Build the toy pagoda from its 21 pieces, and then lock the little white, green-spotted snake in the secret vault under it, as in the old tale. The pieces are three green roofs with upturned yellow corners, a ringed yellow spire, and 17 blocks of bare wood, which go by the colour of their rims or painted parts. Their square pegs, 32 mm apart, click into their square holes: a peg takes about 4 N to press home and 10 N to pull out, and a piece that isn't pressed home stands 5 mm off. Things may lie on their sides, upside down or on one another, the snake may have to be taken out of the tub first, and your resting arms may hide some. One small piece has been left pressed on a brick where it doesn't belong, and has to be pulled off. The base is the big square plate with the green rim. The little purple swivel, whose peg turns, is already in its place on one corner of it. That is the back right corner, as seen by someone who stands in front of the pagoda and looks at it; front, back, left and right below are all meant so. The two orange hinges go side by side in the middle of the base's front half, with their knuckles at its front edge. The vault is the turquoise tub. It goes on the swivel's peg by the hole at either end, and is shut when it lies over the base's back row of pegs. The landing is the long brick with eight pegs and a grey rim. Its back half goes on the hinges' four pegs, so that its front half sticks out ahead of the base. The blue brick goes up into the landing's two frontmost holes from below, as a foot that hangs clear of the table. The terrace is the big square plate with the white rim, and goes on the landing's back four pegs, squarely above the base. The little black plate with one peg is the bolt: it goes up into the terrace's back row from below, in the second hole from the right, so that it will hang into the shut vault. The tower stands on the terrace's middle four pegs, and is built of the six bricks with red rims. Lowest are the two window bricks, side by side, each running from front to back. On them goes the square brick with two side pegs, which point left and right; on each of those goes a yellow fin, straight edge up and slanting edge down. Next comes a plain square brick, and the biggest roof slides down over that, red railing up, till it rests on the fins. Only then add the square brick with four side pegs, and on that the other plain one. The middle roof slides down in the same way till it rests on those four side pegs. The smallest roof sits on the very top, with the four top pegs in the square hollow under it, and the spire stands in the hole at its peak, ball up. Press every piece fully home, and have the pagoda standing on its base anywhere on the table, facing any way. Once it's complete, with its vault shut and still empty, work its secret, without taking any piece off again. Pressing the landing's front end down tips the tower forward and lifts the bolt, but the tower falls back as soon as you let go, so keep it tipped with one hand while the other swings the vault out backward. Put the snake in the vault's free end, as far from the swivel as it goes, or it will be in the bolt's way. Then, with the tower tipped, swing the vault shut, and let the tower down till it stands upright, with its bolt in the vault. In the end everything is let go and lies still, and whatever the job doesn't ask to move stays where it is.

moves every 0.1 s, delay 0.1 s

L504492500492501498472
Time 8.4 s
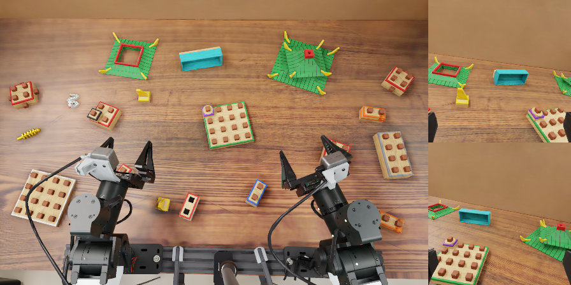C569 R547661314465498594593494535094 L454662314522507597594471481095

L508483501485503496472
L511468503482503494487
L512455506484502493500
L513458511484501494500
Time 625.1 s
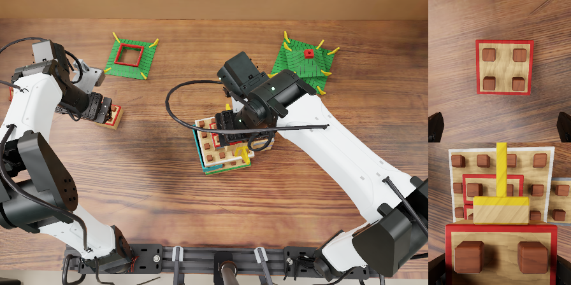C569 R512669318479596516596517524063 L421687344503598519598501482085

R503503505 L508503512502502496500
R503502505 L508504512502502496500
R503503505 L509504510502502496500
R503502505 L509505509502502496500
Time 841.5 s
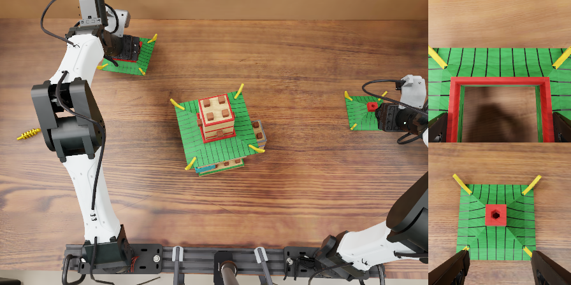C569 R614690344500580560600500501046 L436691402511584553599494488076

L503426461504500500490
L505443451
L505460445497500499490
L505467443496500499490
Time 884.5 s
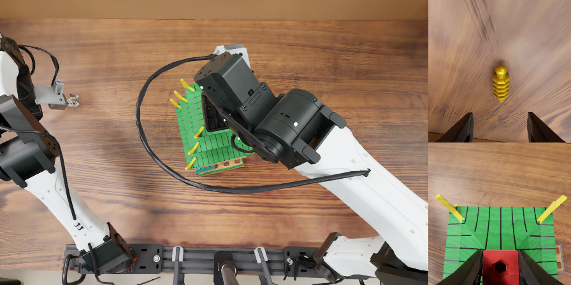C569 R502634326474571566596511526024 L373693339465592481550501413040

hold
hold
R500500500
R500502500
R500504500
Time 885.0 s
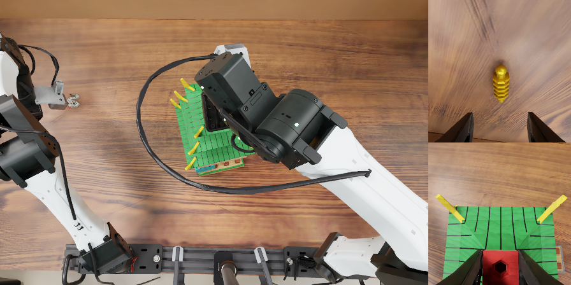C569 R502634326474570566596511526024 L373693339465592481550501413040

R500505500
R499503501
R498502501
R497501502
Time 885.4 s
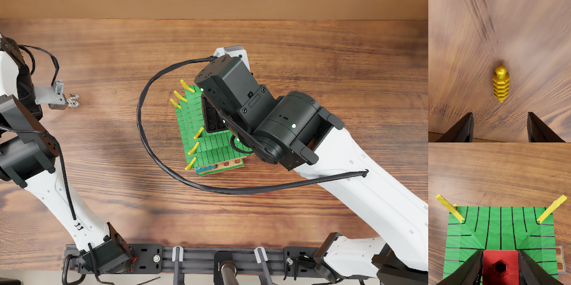C569 R502635326474570566596511526024 L373693339465592481550501413040

R496502502
R495502503
R494502503
R492503504
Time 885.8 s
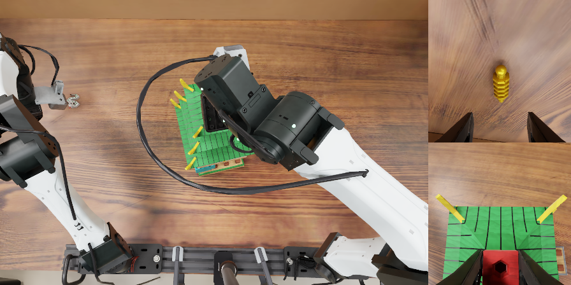C569 R501635326473570566596512526024 L373693339465592481550501413040

R491503505
R490503505
R490502505
R489502505
R489503505
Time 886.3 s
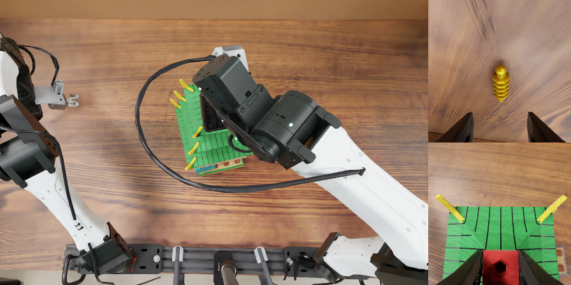C569 R501636327474570566596511526024 L373693339465592481550501413040

R490503504
R490504504
R491505503499500499490
R491505503498500497490
R491506503497500495490
R492505504496500494490
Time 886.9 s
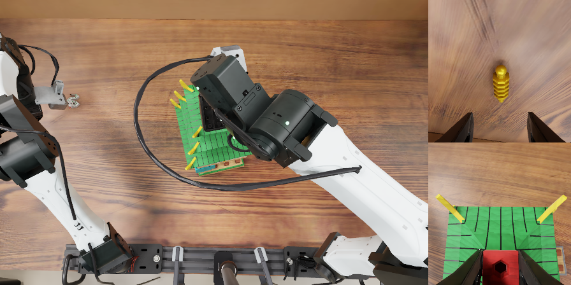C569 R501637327475572565596510526024 L373693339465592481550501413040

R493502504497501494490
R494502503497500494490
R495502503497501494490
R495502502498500493490
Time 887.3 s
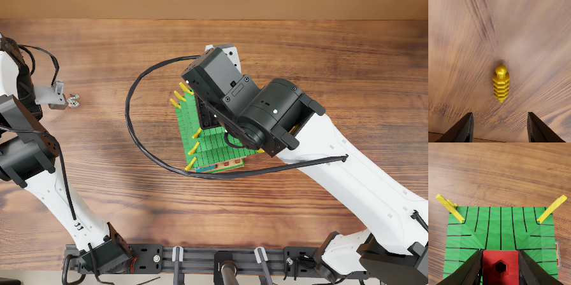C569 R501638327480576561597505525024 L373693339465592481550501413040

R495504502498500495490
R496506501499500496490
R496506500499500496490
R496506500499500496490
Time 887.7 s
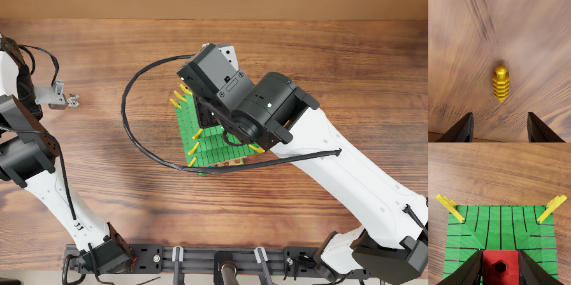C569 R501639327482578560597503525024 L373693339465592481550501413040

R496506500499500496490
R496506500499500496490
R496506501499500496490
R497505501
R497505501
R497505500
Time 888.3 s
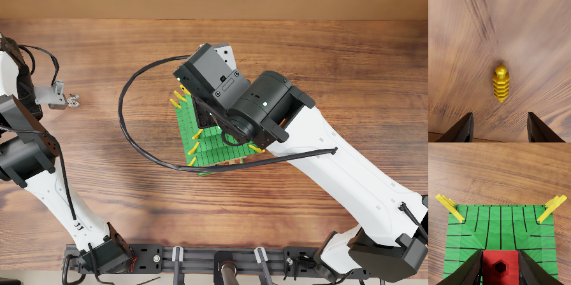C569 R501639327484579560597501525024 L373693339465592481550501413040

R497505501
R497505501
R497505501
R497505501
R497505500
R497505500
R498505500
R498505500
R498505500
R498505500
R498505500
R498505500
R498505499
R498505499499500500518 L495508498
R498505499499500500518 L489515495
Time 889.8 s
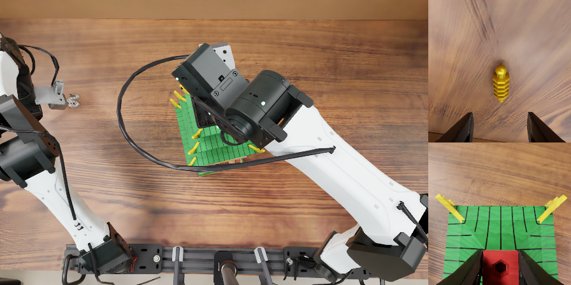C569 R501639327485579560597500525025 L373693340465592482550502413040

R500496497500500500515 L486525490
R503484493502499502500 L485531487
R505469484502500504500 L489532488497500498500
R506457478503500505500 L493532491496501497500
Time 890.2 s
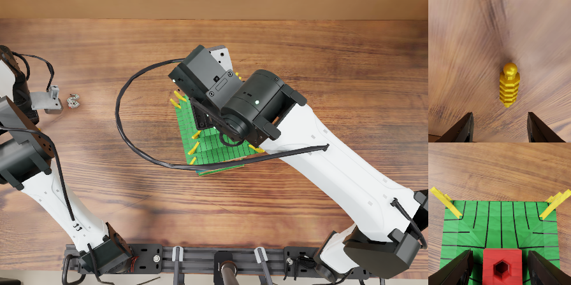C569 R501640326487581557597497526041 L368698338464592484551506414040

R511461487500506511500 L497531493496501497500
R516472499496512515500 L499531493495501497500
R520485506491516518500 L501525493496501497500
R522489510489519520500 L502520494496501497500
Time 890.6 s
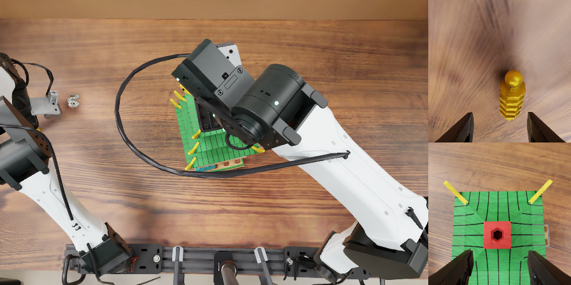C569 R504633322485582556598503521041 L365704337464592484551506414040

R521492509488519521500 L502516495496501497500
R519492508488518522500 L502515496497501497500
R518490506488518523540 L502515496497501497500
R518489504489517523540 L503515496497501497500
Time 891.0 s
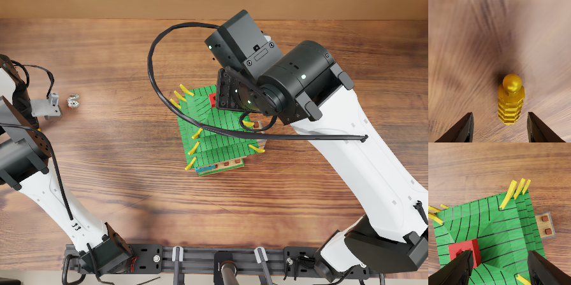C569 R511634326483586549598520499051 L365704337464592484551505414040

R517487503489517523519 L503515496497500497500
R518486502490517523500 L503515496497500497500
R518484501490518524500 L503515497497500497500
R518482499490518524500 L503515497497500497500
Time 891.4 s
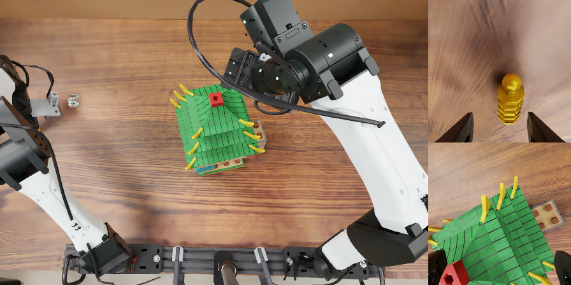C569 R517635330476588542590536476081 L365704337464592484551505414040

R518480498491517524500 L503515497497500497500
R518479497492517524500 L503514497497500497500
R517484497491517522500 L503514497497500497500
R516490497489516520500 L502511498
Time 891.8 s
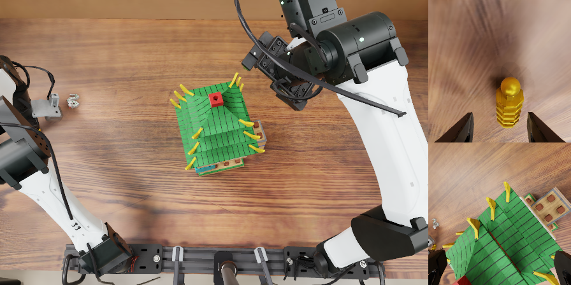C569 R523634332468587538575548454081 L365706336464592483551504414040

R513507497485515516500 L501508499
R511522498481513512500 L501507499
R506521497485509508500 L501507499
R506526499484509507500 L501507499
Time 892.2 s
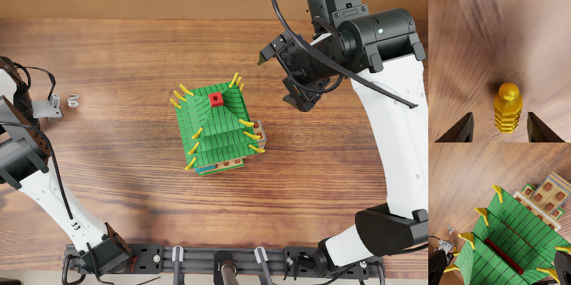C569 R527638333462587531560548436081 L365706336465592483551503414040

R507530499482510506500 L501507499
R507524499485508505500 L501507499
R508528498484509505500 L501506499
R509530496483511506500 L500503500
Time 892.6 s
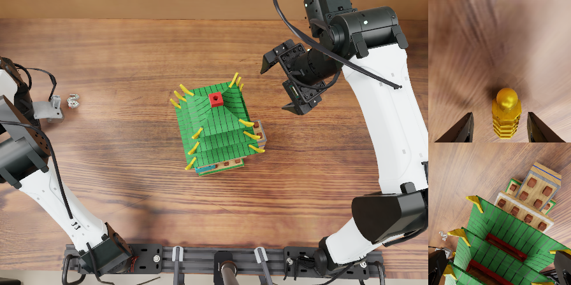C569 R529648333462591518552538423081 L366707336465592482551502414040

R508522497486509505500
R508524497485510505500
R509526495483511506500
R512532492479514506500
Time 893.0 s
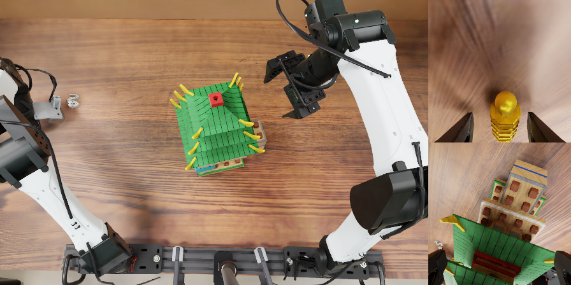C569 R532658332460592507544525414081 L366708336465592481551502414040

R512535491477515506500
R506533492481513506500
R501529494486511505500
R498523495490509505500
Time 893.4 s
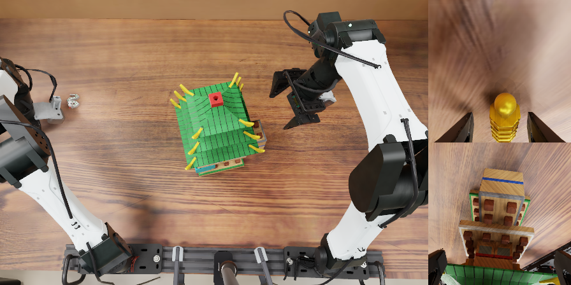C569 R535670330458590491532506405081 L366708336465592481551501414040

R498516498493507504500
R497512499496506504500
R496510501498505503500
R496508500499504503500
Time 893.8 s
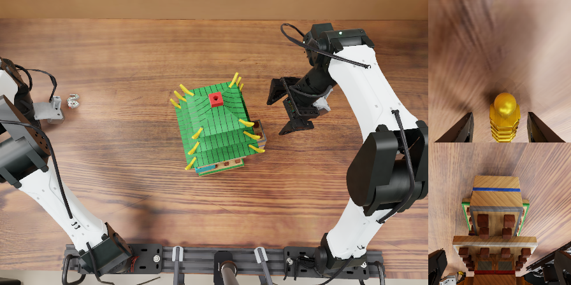C569 R534677329456589488527500404081 L366708336465592481551501414040

R496507499499503503500
R496507498499502503500
R495507499499502503500
R495506499499502503500
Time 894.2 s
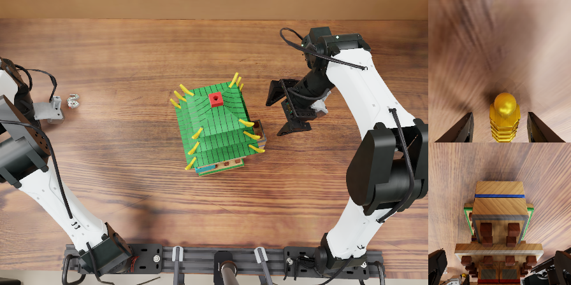C569 R533680330455589489525501403081 L366708336465592481551501414040

R494505498499501503500
R495503497499501503500
R495501497
R495499496
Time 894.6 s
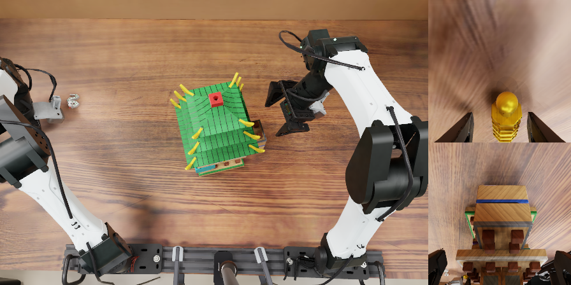C569 R533682331455589489525500403081 L366708336465592482551502414040

R495498497
R495498497
R495498497
R495498497
R496498497
R496498497
R498497498
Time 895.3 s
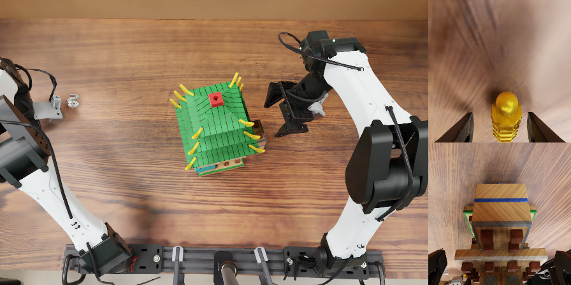C569 R532682330454588488524500403081 L366708336465592482551502414040

R498497499
R499497499
R499497499
R499497499
R499497499
R499497499
R499497500
R499497500
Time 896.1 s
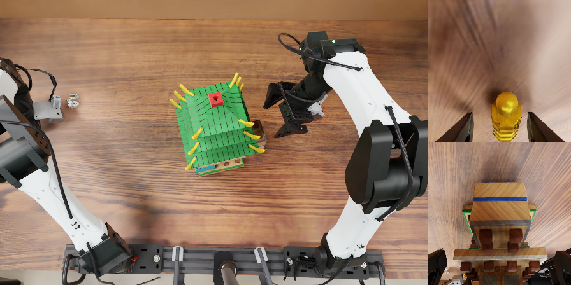C569 R532682330453587488524499403081 L366708336465592482551502414040

R499497500
R500497500
R500497499
R500497500
R500497500
R500496500
R500496500
R500496500 L500500500500500501460
R500496500 L500500500500500501460
R500496500 L501500499500500500483
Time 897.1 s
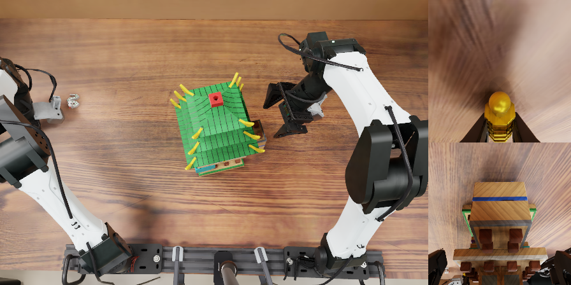C569 R532682330453587488524499403081 L366708336466592481551501414017

R500496500 L501500499500500500483
R500497500 L501500499500500500483
R500496500 L501500500
R500497500
R500497500
R500497500
R500497500
R500497500
R500497500
hold
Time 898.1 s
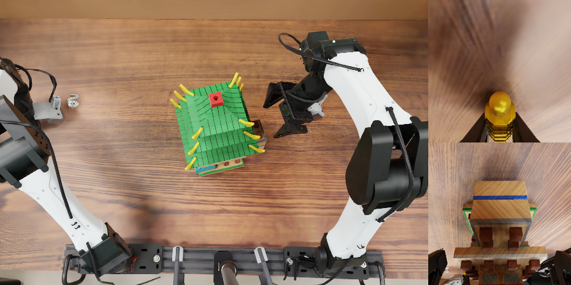C569 R532682330453587488524500403081 L366708336466592481551501414017

hold
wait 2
L500486499
L500472499
L508455511505499502490
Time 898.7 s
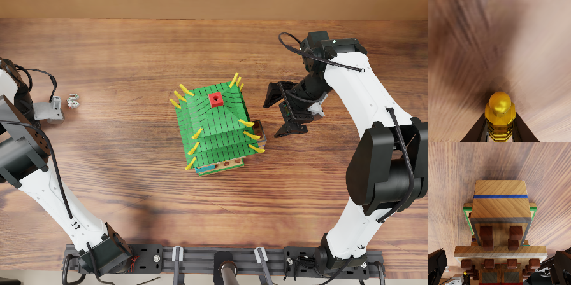C569 R532682330453587489524500403081 L366707334467592479551499414017

L512440526513499505490
L519440533518497506490
L526444538520497506490
L530454536520496505490
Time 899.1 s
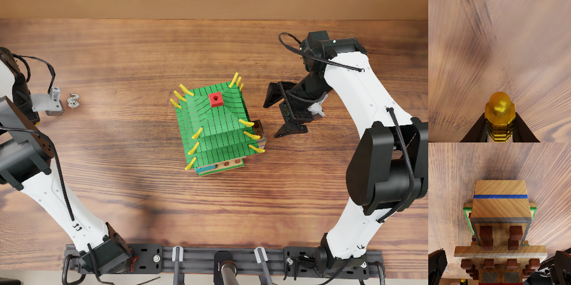C569 R532682330453587489524500403081 L371697338466593485551504414017

L522467526515496503490
L524470522515495501490
L527471520515495500490
L533467523517496500490
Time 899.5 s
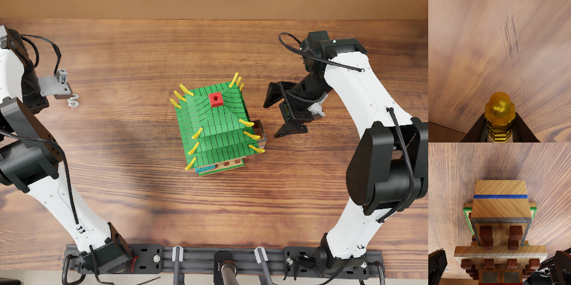C569 R532682330453587489524500403081 L379689347465594496552516416017

L528471518514497500490
L530472515514496499490
L532473514515496498490
L537470516516496497490
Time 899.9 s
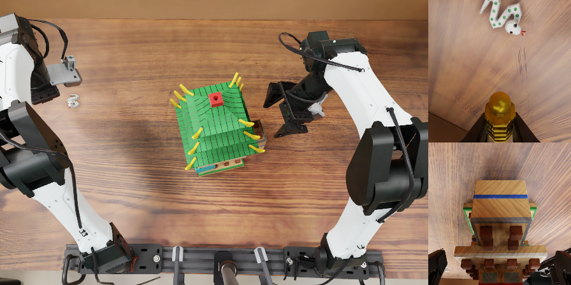C569 R532682330453587489524500403081 L388683352465593508554527420017

L530472513513497497490
L531472512514496497490
L533473511514496496490
L539470512515496495490
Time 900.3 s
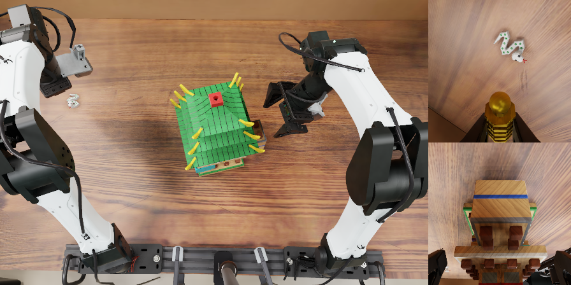C569 R532682330453587489524500403081 L397677357468593518556534424017

L532473510513497495490
L532473507514497495490
L535473506514497494490
L541470506514498493490
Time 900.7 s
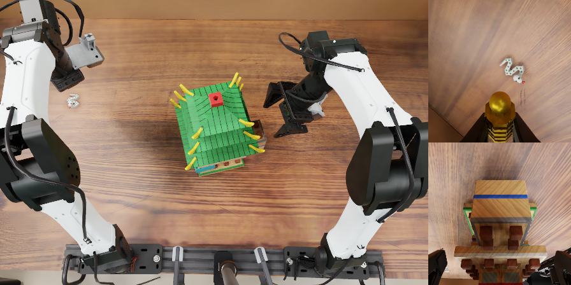C569 R532682330453587489524500403081 L407672360471591529558540429017

L534473506512498493490
L533474503512498492490
L535474502513497492490
L542471501514498491490
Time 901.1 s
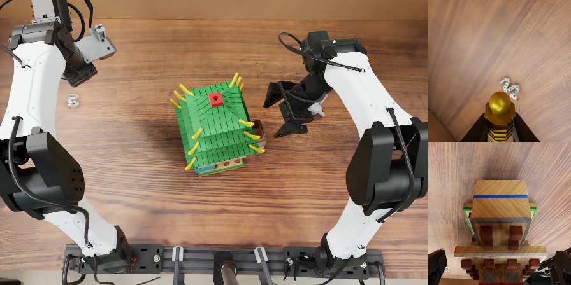C569 R532682330453587489524500403081 L418666362477590538561544434017

L534474501512498492490
L533474498511498491490
L535475497511498490490
L542473496512499488490
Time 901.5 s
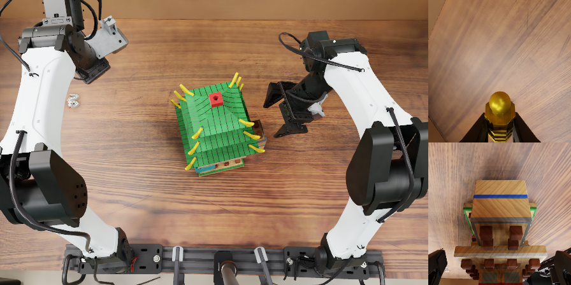C569 R532682330453587489524500403081 L429659362483587547564546439017

L534475497511500490490
L533475494510499489490
L535475492510500488490
L542473490510500487490
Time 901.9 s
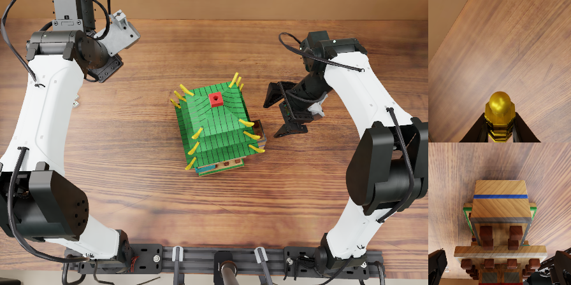C569 R532682330453587489524500403081 L439653362491583555568545442017

L534476492509500489490
L533476490509500488490
L534477488508500487490
L540475485508501485490
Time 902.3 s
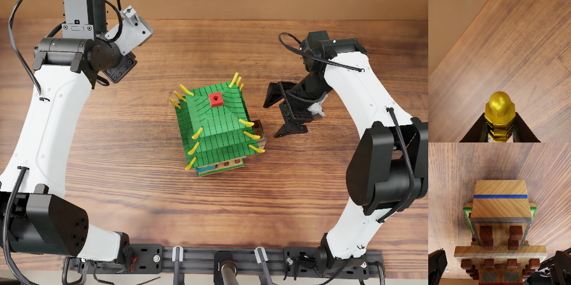C569 R532682330453587489524500403081 L450647359500579562571543445017

L532477488508501488490
L531477485507501487490
L533477483506502486490
L538475480507503484490
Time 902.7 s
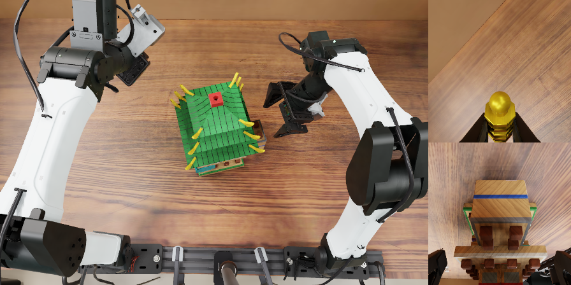C569 R532682330453587489524500403081 L460641356510574566575538446017

L530478484506502487490
L529479481505502486490
L531479479504503485490
L536477475504504483490
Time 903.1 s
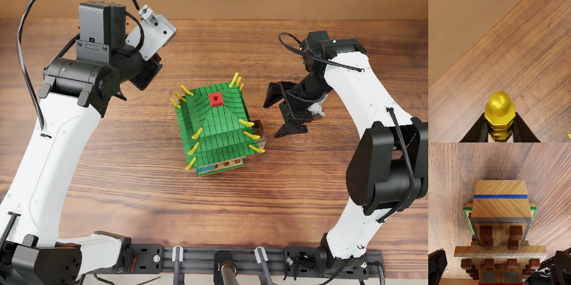C569 R532682330453587489524500403081 L470635351521568570577532445017

L528479479504503486490
L527480477504503485490
L528481475503504485490
L532479470502505483490
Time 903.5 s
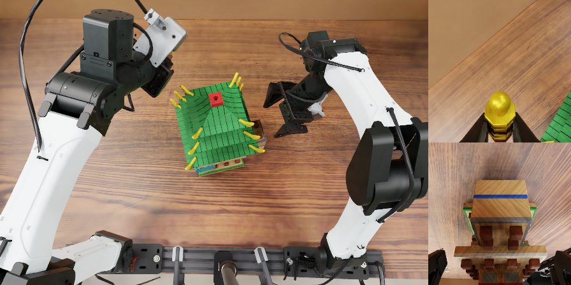C569 R532682330453587489524500403081 L478629344533562571578524443017

L524481477502504486490
L522481475501504486490
L524482471500505485490
L529480466500507483490
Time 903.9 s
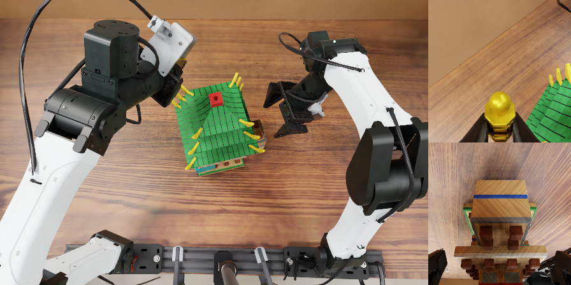C569 R532682330453587489524500403081 L486624337544556570578515439017

L527478464500507482490
L523481466499507483490
L519486470498506485490
L516489475498505488490
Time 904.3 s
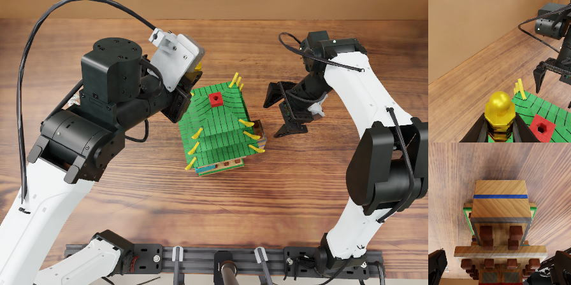C569 R532682330453587489524500403081 L494617327557547567575504433017

L512493481498504491490
L508500487499503493490
L504505490499502495490
L503509491499501496490
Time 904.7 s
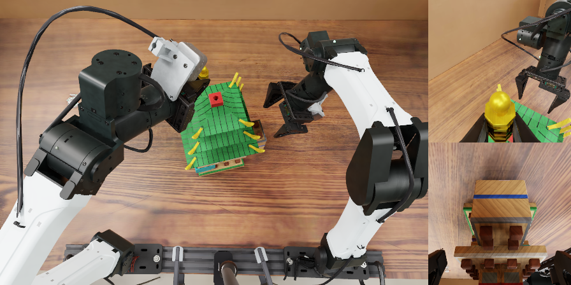C569 R532682330453587489524500403081 L496616322563543564572497431017

L503507492499501497490
L502505492500501497490
L502505492
L502505492
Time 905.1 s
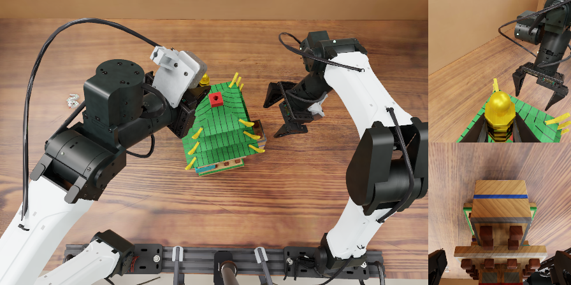C569 R532682330453587489524500403081 L497620321564543564572495431017

L502503493
L501500495
L501498496
L501497496
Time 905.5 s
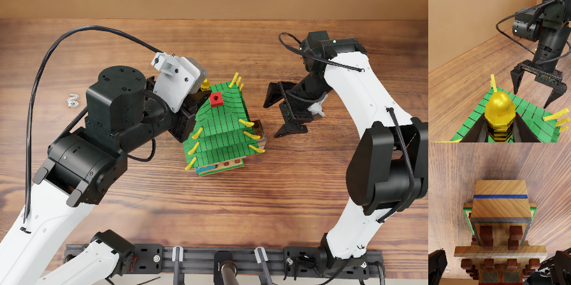C569 R532682330453587489524500403081 L497621320565543563572495430017

L501497496
L501497496
L501497496
L500498496
L500499498
